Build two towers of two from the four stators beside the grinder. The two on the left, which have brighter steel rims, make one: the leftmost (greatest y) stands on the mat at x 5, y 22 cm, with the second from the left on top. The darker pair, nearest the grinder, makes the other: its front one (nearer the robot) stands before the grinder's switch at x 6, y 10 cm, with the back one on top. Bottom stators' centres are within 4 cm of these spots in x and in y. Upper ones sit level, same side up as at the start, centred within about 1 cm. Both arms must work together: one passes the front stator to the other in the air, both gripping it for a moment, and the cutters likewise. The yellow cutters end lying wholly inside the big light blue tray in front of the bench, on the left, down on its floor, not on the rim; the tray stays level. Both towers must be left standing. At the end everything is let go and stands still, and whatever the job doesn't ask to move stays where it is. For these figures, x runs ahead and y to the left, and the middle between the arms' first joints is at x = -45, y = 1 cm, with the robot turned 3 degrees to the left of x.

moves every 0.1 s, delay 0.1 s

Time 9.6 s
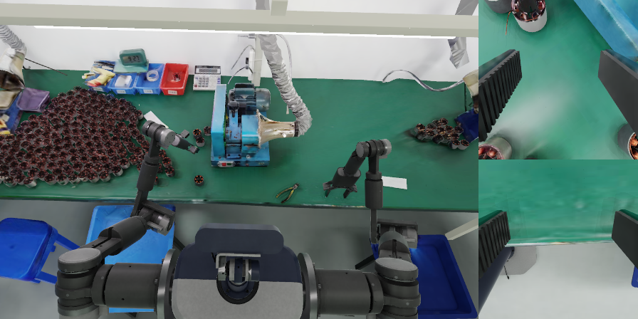C558 R612796387500600494600500494074e634762334 L452776441527588539584499445057e415758352

L506504534500480501500e501483514
L509520534500485501500e491487512
L500526524499492503500
L501523513
L501513506e490499502
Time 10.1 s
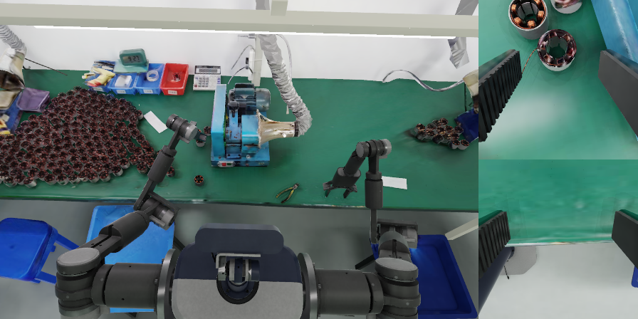C558 R612796387500600494600500494074e634762334 L456782457513589545596500472057e418752357

L500504501e490499502
L497500501
hold
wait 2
L500508503
L500516505
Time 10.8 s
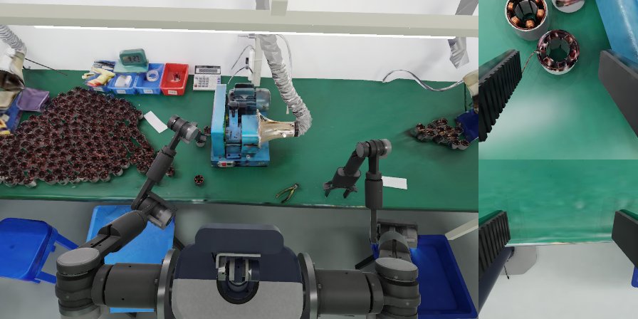C558 R612796387500600494600500494074e634762334 L456785459513588545596500472057e415752358

L501521507
L502521509e487498503
L501518507e484496504
L497513506
L499507503500500500460
